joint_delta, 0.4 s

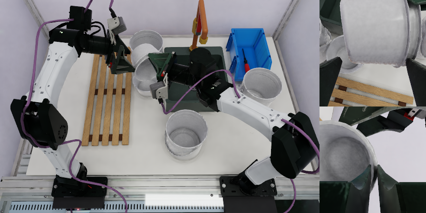R joints 38 86 62 18 -31 -89, 347 38 325, 36 93 -9, 9 6 99, 7. L joints -9 102 102 -53 59 39, 373 110 287, 18 -89 -41, -96 -26 15, 87. Camera -171 1 943, 48 1 -88, 0 -100 -1

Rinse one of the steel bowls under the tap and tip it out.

R504500497499498499493 L493508505501512496501
